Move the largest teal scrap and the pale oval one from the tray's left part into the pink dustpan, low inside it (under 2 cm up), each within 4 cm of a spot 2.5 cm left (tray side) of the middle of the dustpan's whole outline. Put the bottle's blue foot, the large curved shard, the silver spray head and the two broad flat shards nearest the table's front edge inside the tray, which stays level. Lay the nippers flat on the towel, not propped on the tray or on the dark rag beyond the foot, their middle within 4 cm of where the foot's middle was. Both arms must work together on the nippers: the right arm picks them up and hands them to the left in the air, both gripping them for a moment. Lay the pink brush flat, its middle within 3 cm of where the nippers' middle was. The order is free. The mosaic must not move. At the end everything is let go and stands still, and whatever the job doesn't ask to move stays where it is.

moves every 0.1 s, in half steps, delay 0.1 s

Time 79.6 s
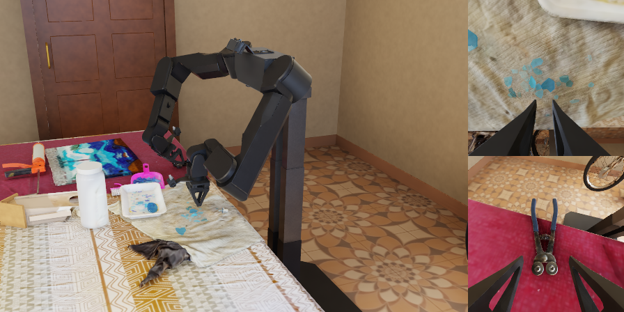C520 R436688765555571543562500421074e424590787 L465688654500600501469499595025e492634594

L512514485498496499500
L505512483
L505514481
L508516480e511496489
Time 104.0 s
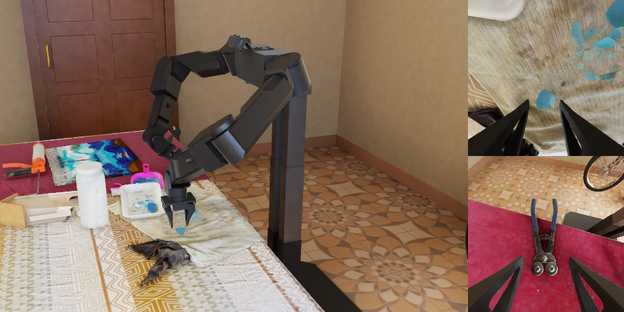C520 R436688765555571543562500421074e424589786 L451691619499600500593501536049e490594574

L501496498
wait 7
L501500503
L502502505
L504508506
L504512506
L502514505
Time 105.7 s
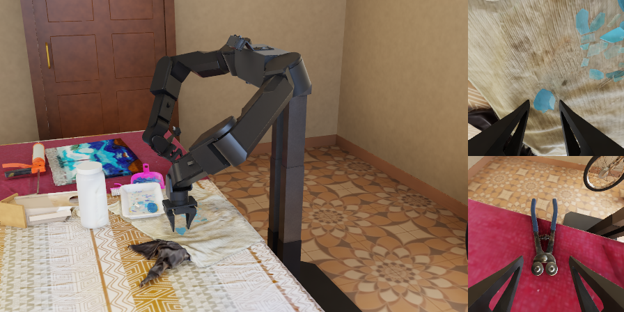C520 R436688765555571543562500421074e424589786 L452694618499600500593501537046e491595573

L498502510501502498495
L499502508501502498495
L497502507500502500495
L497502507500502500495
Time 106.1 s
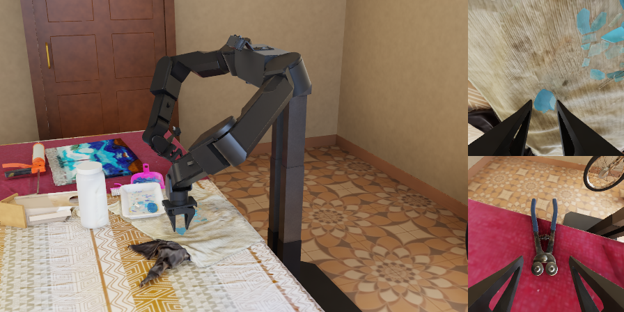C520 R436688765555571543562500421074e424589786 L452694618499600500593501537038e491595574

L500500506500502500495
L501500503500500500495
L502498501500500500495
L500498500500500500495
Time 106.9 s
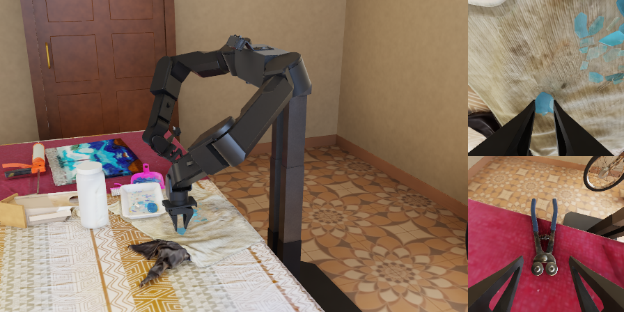C520 R436688765555571543562500421074e424589786 L452694619500600500593500536028e490595574

L500498500500500500508
hold
hold
hold
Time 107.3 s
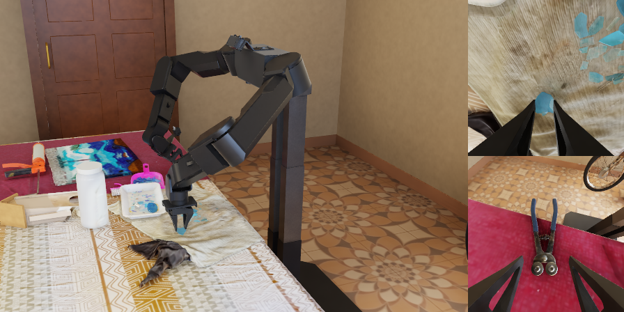C520 R436688765555571543562500421074e424589786 L452694619500600500593500536028e490595574

L500484500
L500468500
L482446519
L463428539503504503500
L439430551502508507500
L431442567503510508500
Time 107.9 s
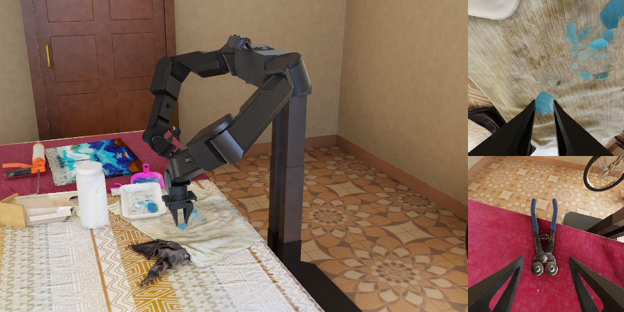C520 R436688765555571543562500422074e424589786 L451689622503600498593498537028e488593575

L437456568504508506500
L436464554502506505500
L429466545500504506500e460498536
L427466549500502506500e459500540
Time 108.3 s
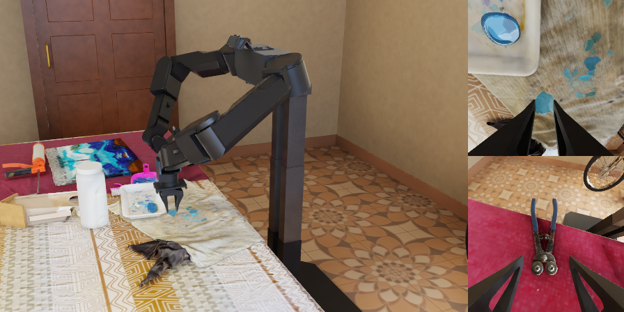C520 R436688764555571543562500422074e424589785 L440684636502600499596498530028e477593584

L430474556502502505500
L438480555
L436480554501502503500
L435482552500502504500
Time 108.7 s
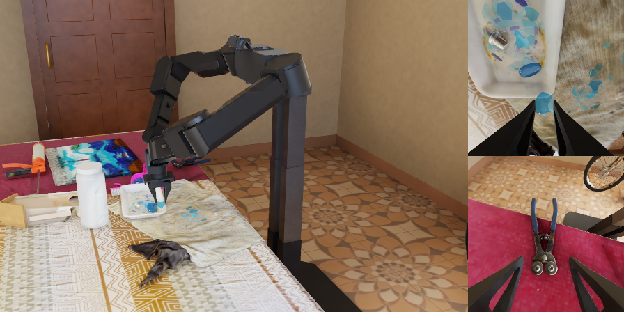C520 R436688764555571543562500422074e424589785 L431682648502600500596498526028e469595594

L432484548500502504500
L433482549
L432484548500500504500e466504558
L433488551500502504500e469506563
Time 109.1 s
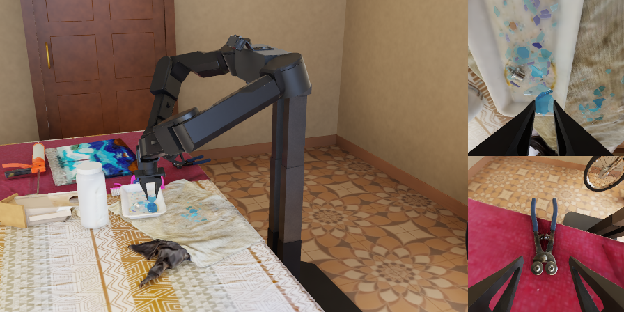C520 R436688764555571543562500422074e424589785 L422682657502600500597498524028e462596604

L435494552502502505500
L449512549
L455518538500500500500
L464518527
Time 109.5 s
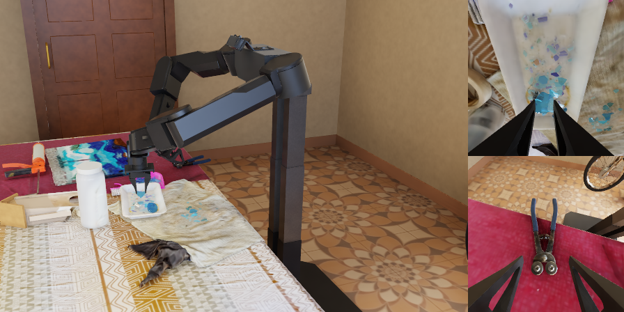C520 R436688764555571543562500422074e424589785 L410684669500600501598499519028e456597619

L467514517
L480510507497498501500
L489514500
L496516499
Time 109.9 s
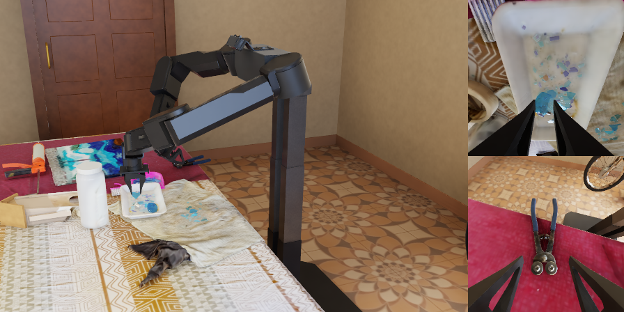C520 R436688764555571543562500422074e424589785 L406687672500600500598500520028e454599627

L499516497e505518504
L501514498e506516502
L500510506505498498500
L494504504
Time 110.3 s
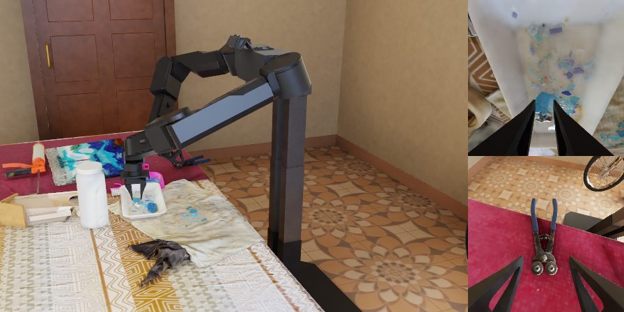C520 R436688764555571543562500422074e424589785 L407691671501600499598500519028e454602628

L493504502
L497504501
L499500502502498501514
L497496501502500501513
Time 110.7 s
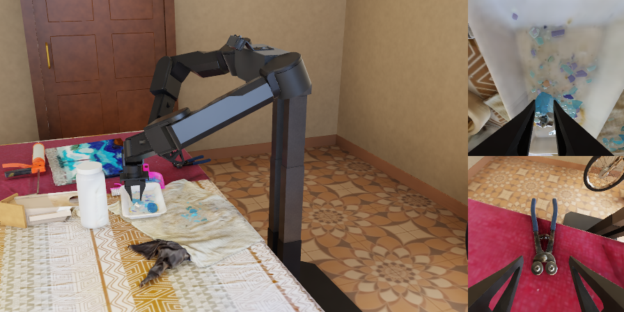C520 R436688764555571543562500422074e424589785 L406693672500600500598500520033e454603630

L499494502502500501508
L497494501
L499494502
L499494502
L502494501
L500496500
L502496501
L502496501
L502496501
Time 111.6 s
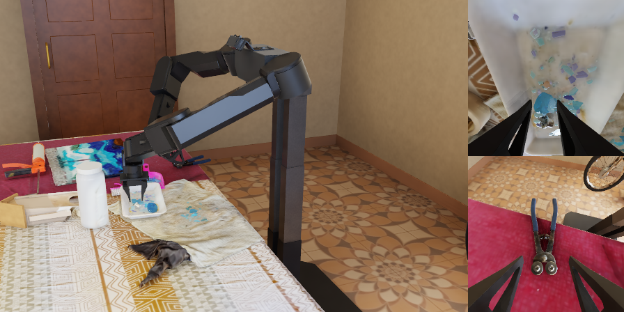C520 R436688764555571543562500422074e424589785 L406693672500600500598500520040e454603630

L501496498
L499496497
L497496497
L498496495
L498496495
L498496495
L499496497
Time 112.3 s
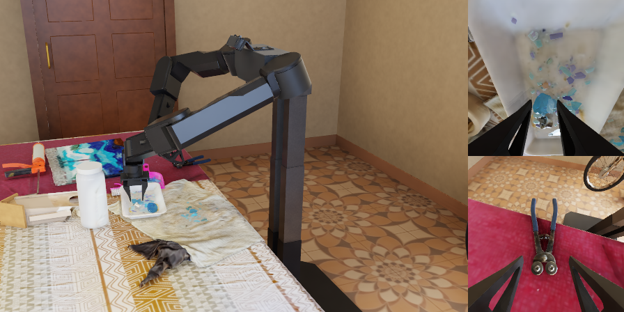C520 R436688764555571543562500422074e424589785 L406693672500600500598500520040e454603629

L498496499
hold
R502500505 L500466500
R503504510 L501436498
R504504512 L497444501
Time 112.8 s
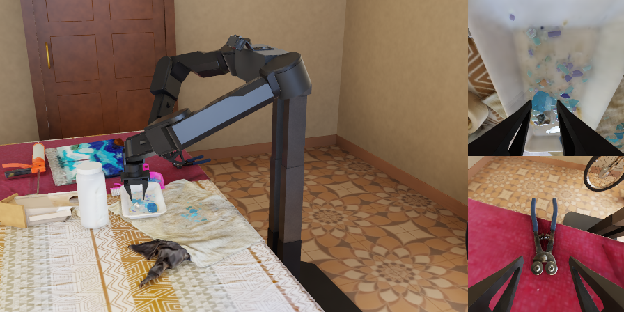C520 R437689764555571543562499422074e424589786 L408689672502600500598498521040e455602626

R502504512 L508442497510500508538
R498504510 L536444495519498507538
R498506510 L553438484523500507524
R497506507e506510507 L553442484523500507506e551502397
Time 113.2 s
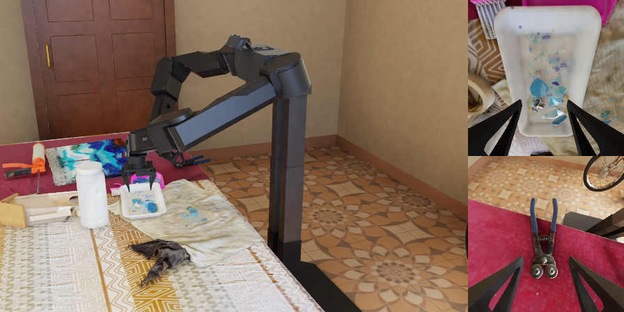C520 R437690765556571543562499421074e424590786 L413680669497599510597500525077e460600612

R498506506e506510507 L560446494523502507500e557508409
R499506504 L568458497525500508500
R495502507 L557486503514502501500
R494502504 L558488499514502501500
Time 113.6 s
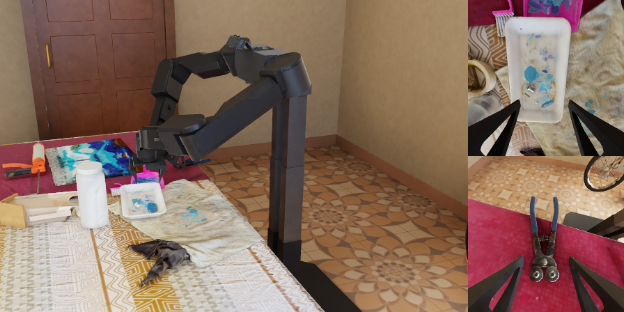C520 R438691766556571544562499422074e425592786 L421671665492597522596502527077e469600595

R496504505 L562478501521500506500
R497506503 L580478482522498504500
R497504501 L555492487513498501500
R496504499 L552488499514500503500
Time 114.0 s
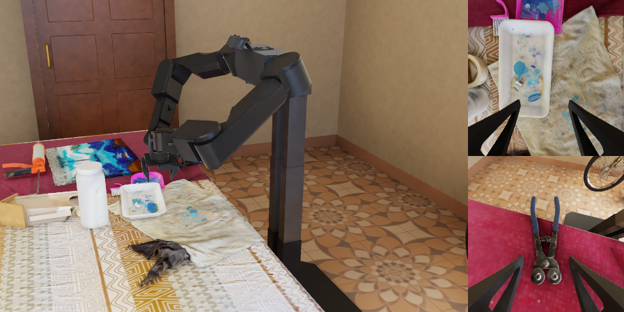C520 R438692766556570544562500421074e425592786 L433668660488594533595501530077e482602583

R494506498 L559480502521500506500
R496506500 L583482481522498504500
R497504501 L556494483511498500500
R496504499 L553490495512500503500
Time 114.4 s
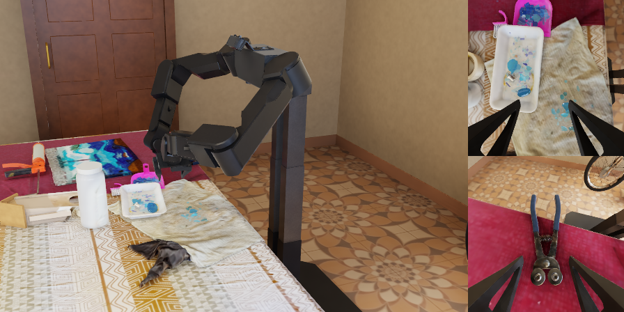C520 R437693766556571544562500421074e425593786 L442665658483589543594502533077e492603576

R497504497 L553484502519500505500
R496504499 L568490486516498502500
R496504500 L554494483512496503500e569508473
R496502499 L533492502508500501500e539510489
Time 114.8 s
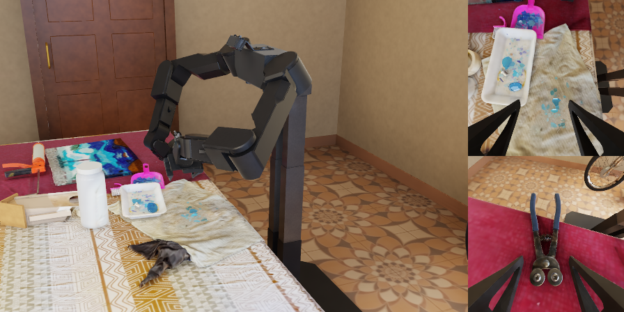C520 R437694766556571544562500422074e424594785 L451663655479583551594502535077e503604570

L528496505509500499500
L527494502510502502500
L529498492506500500500
L526498495
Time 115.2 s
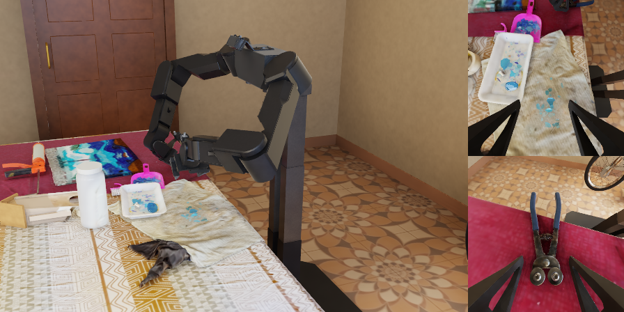C520 R437694766556571544562500422074e424594785 L455662654478580556593501536077e510604567

L521496502504500500500
L521496502506500502500
L522500498506500500500
L524500499
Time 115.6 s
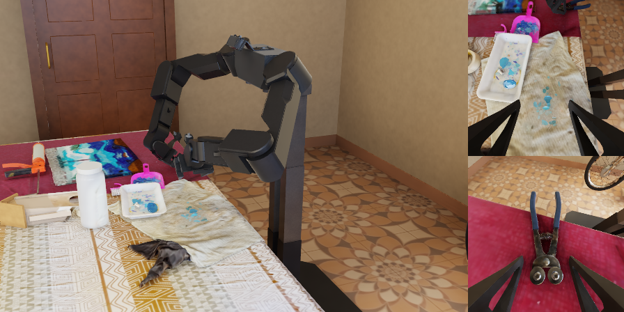C520 R437694766555571544562500422074e424594785 L459661653476578559593501537077e514604566

L514498501
R500498500500500500460 L511498504
R500498500500500500460 L507500505
R500498500500500500460 L507500505
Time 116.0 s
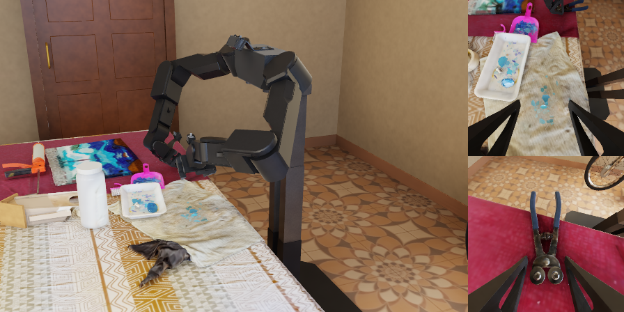C520 R437694766555571544562500422051e424594785 L460661653476577559593501537077e516603565

R499498502500500500460 L507500505
R500498500501500498460 L507500505
R499498502500500500460 L505500504
R499498502502500501460
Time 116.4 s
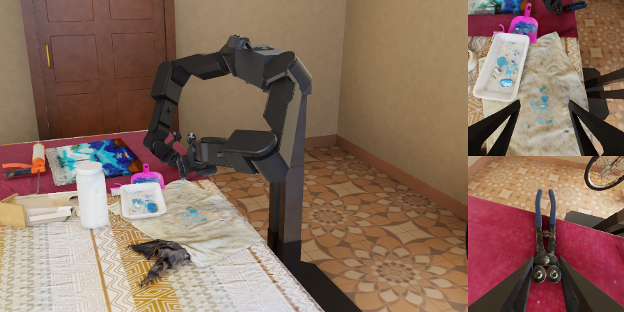C520 R437694766555571544562500422040e424594785 L461661653477577559593500536077e516604565

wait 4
R500476500
R500456500
R502430484496506500490
R502412473496514500490
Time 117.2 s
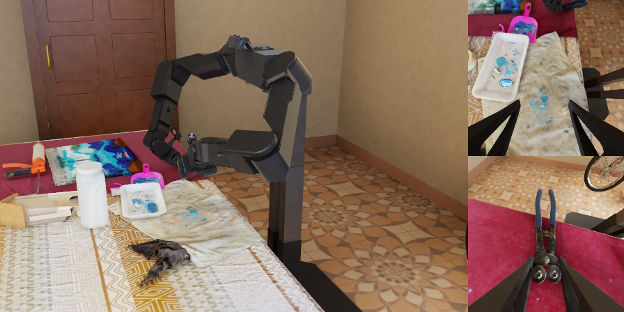C520 R437691765556570544562501421040e424593785 L461661653477577559593500536077e516604565

R510426459496526500490
R510446442495532502490
R512460436495534502490
R511466433495534502490
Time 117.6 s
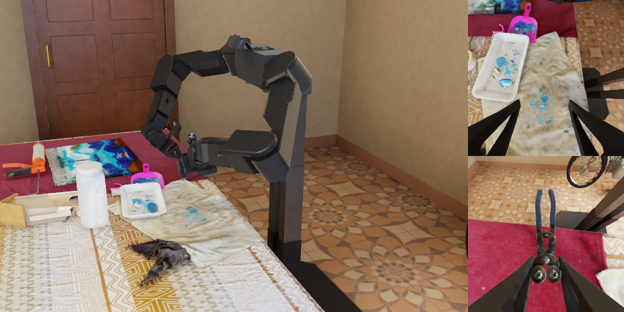C520 R439681757564570532543502410040e425588788 L461661653477577559593500536077e516604565

R514470430494532500490e490484487
R520476428494532498490e488488482
R511474429497528501490
R508472426495532502490
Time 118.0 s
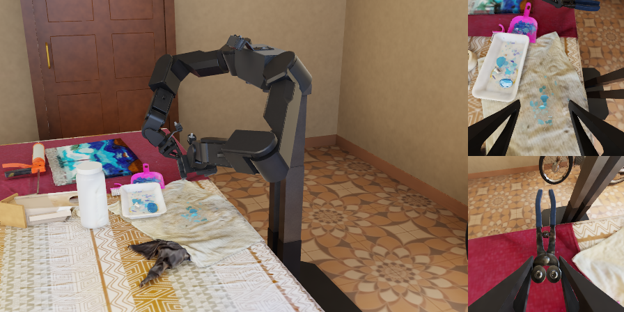C520 R441677743570571510512503401040e424588786 L461661653477577559593500536077e516604565

R517476425494532500490
R527482427493530497490
R523482425492530499490
R519480426494532500490
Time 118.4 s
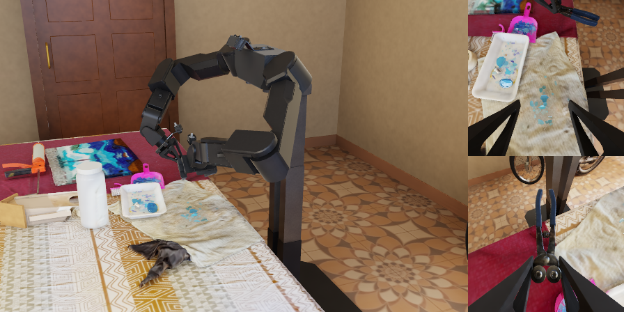C520 R443675729569572490484502401040e426594787 L461661653477577559593500536077e516604565

R519480426494532500490
R519480426494532500490
R514480426494534500490e521544506
R510484426492536499490e518536503
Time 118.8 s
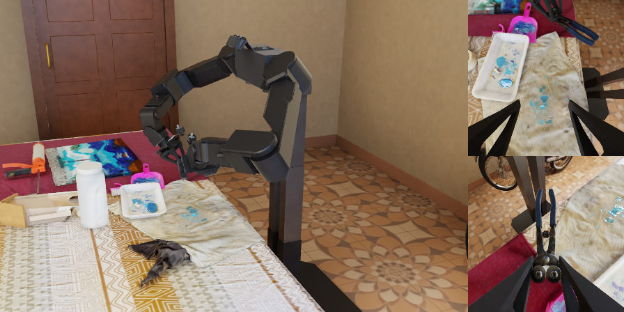C520 R448673715565571472459502409040e430603788 L461661653477577559593500536077e516604565

R498488435497536503490
R501490436498538499490
R508492436498536499490
R508490436497536501490
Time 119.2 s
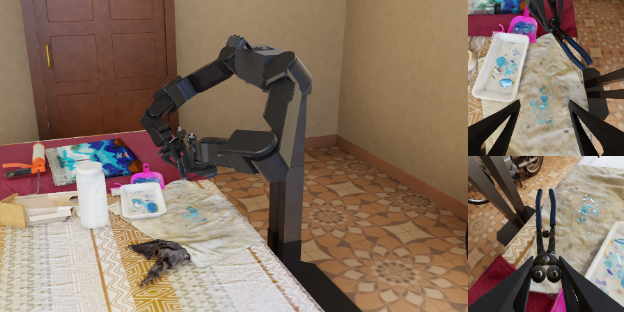C520 R447672702555572457437501422040e432609788 L461661653477577559593500536077e516604565

R519490441498532499490
R535484439496528499490
R534480457494512498490
R534476464493508497490
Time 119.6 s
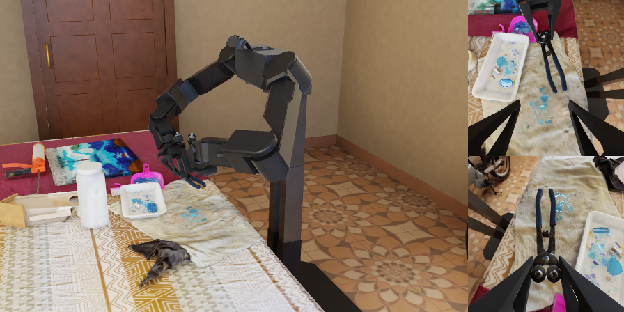C520 R446673691540573445419501442040e434613788 L461661653477577559593500536077e516604565

R521480459496518500490
R528478457494516498490
R528472466491506496490
R520472471491504501490
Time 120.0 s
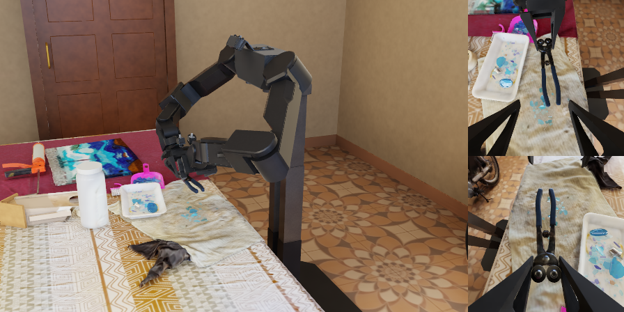C520 R449674685533573440412502453040e435617787 L461661653477577559593500536077e516604565

R511474472495508502490
R517474472494506500490
R520472471492504499490
R516474476494504500490
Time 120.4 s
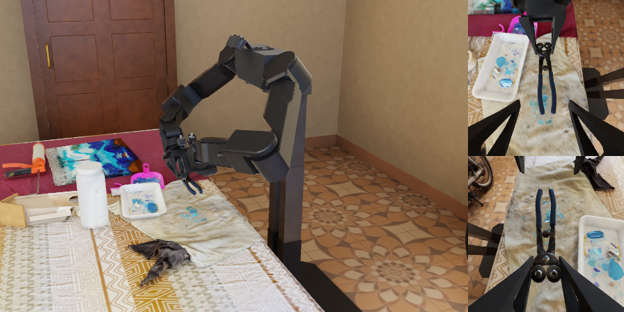C520 R449674681528573438409501460040e436619785 L461661653477577559593500536077e516604565

R516474476494504500490
R516474476491504501490
R516474481492502499490
R514474486494498500490
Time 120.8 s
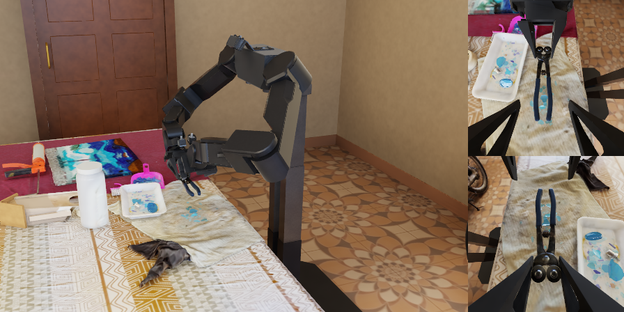C520 R450673679525573436406501465040e437621784 L461661653477577559593500536077e516604565

R509474488493498502490
R509474488493498502490
R510474491493496502490
R510474491493496502490
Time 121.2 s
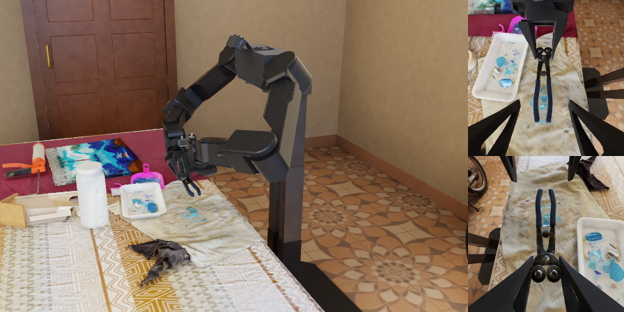C520 R450673678525573436406501465040e437622784 L461661653477577559593500536077e516604565

R505480493
R501488496
R501492498
R499494497
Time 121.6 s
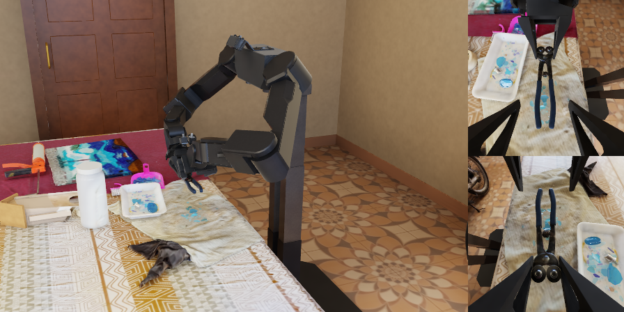C520 R452671677525571434407500464040e437622784 L461661653477577559593500536077e516604565

R498494499
R498496499
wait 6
L495510513
L489524528
L492518527
L489522522
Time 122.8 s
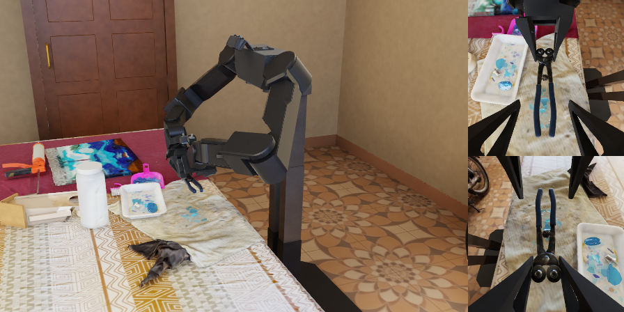C520 R452671677525571434407500464040e437622784 L460663658477576561594501535077e514607567

L486528514
L487530521
L492520514
L490518505
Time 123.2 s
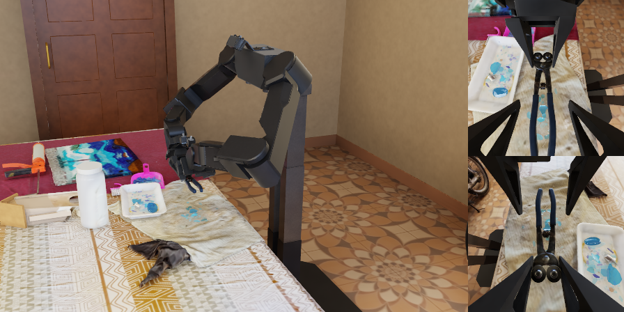C520 R452671677525571434407500464040e437622784 L459666661477576560594501535077e511610569

L490520505
L492520510
L493518512
L490518509
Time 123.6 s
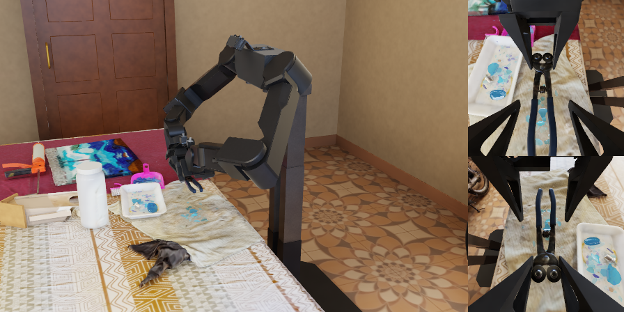C520 R452671677525571434407500464040e437622784 L458668663476576560593501536077e509612571

L490518509
L491516505
L494512500500498500460
L494510498500498500460
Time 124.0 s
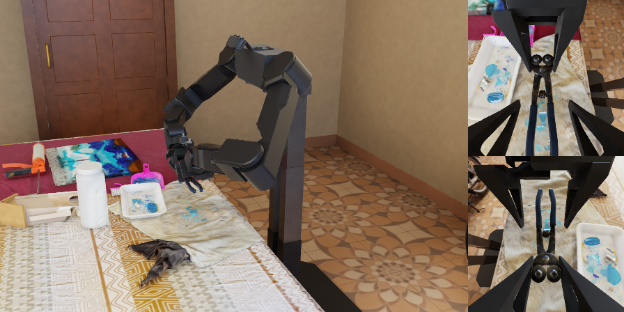C520 R452671677525571434407500464040e437622784 L457670665476576560593501535063e508613572

L497510497499498497460
L495508496499498497460
L497508497499498497463
L497508497498498499463
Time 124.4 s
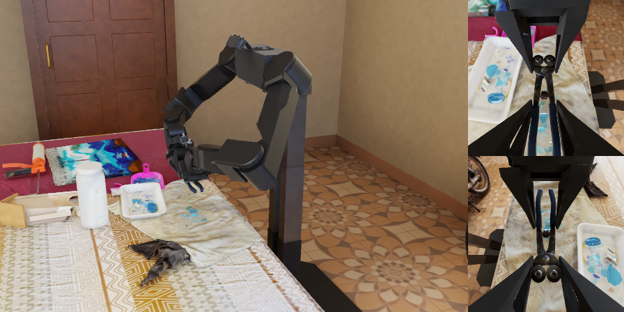C520 R452671677526571434407500463040e437622784 L457670665476576561593501536038e508614572

L497506497498498499463
L499504497
L499504497
L499504497
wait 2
R501496498
R501496498
R503496499
hold
R500496500
R501496498
R501496498
hold
R500496500500500500535
R500496500500500500535
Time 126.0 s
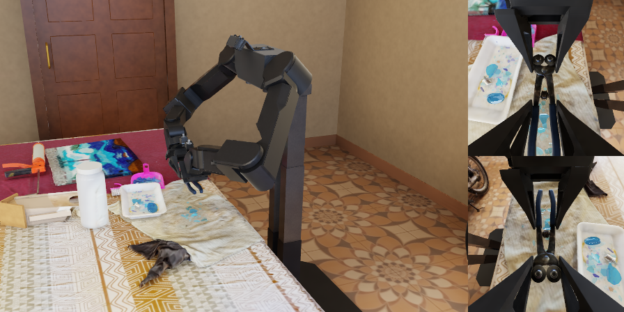C520 R451671677525571434407500464044e437622784 L457671664475576560593501537038e508614572

R502498501502500501530 L500496500
R503510508505500498510 L496470511504504506490
R504510506 L496468511504504506490
R500508506 L497472512504504506490
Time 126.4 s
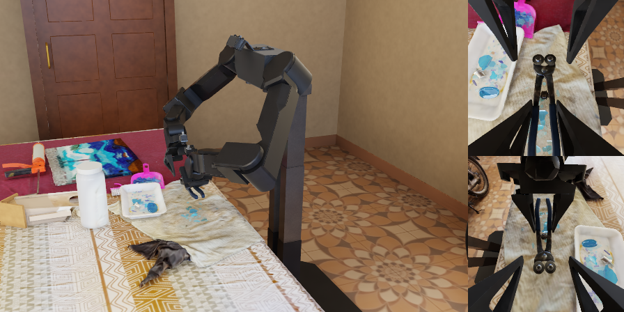C520 R451669676525570433407499464073e437622784 L458674663477578558593499538038e508615572

R500508506 L495478507
R496482522 L493484502
R487458538 L494488500
R475442546 L494490500
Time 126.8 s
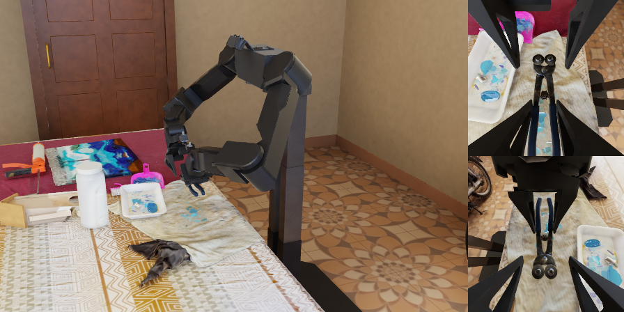C520 R453668677528570434407502463073e436620785 L458673664477577559593499537038e509614572

R446462545506496513460 L503496471500496500490
R432490538512488518460 L508502441500492500490
R434502526512494513467 L507506434496492499490
R424514530515498510487 L505510433496490499490
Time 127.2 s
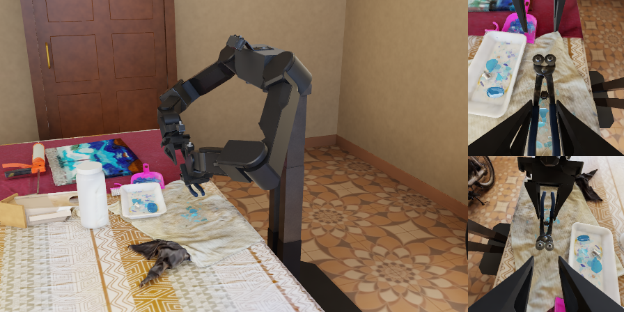C520 R446661683528574438410497456033e434613788 L459672659475576560592500538038e512612570

R426518540519492512500 L502510434498490499490
R407516539519494516500 L503516415494488498490
R408516537519492516500 L504522407494486498490
R410518538520492514500 L502520408494486498490
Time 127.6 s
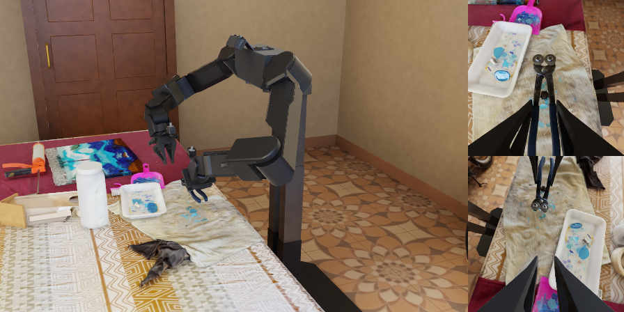C520 R434664689527582449415495447025e430607786 L461672649472575560591500542038e520607565

R412516532518492515500 L505520412495486496490
R417516525516490515500e482488476 L505522410495486496490e546480486
R421516527516490513500 L505524410494486498490e545482490
R418514524515492512500 L509530411497484497490
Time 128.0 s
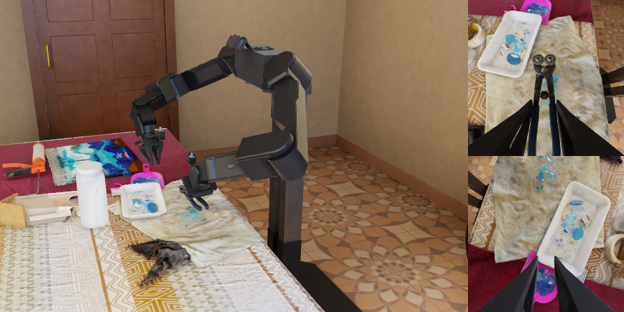C520 R420668697523590464423494437025e426603782 L460672635468575558589502546038e527601562

R413510524514492514500 L521538414497486492490
R416512523514492514500 L518538410494486493490
R422514523514492514500 L516538410496486494490
R423514521514492514500 L518546415496484494490
